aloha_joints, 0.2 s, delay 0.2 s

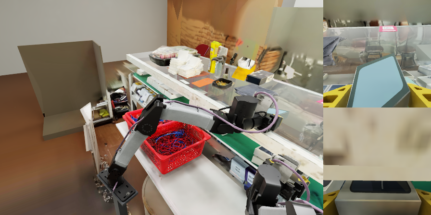R joints 32 83 25 59 47 -2, 365 -224 91, 97 -26 2, -26 -97 2, 70. L joints -47 121 107 11 -30 -1, 484 -95 211, 95 -30 -5, -30 -95 -1, 54. Camera -244 -212 579, 62 61 -49, 70 -72 0
[-0.827, 2.116, 1.867, 0.191, -0.522, -0.022, 0.57, 0.562, 1.442, 0.439, 1.033, 0.826, -0.041, 0.74]

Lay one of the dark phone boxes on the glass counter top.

[-0.827, 2.116, 1.868, 0.190, -0.523, -0.019, 0.77, 0.562, 1.442, 0.439, 1.033, 0.826, -0.041, 0.30]
